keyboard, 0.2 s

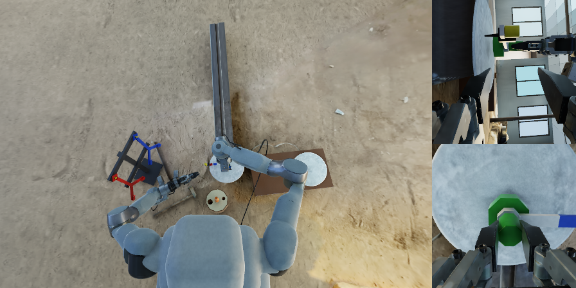R 46 1305 378, 10 99 6, -99 10 -10, 22. L -130 1334 316, 90 -8 43, -7 -100 -4, 46. Camera 1516, -1 93 36, 100 1 0

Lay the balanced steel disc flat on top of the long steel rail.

R> d1 f4 s2 x22
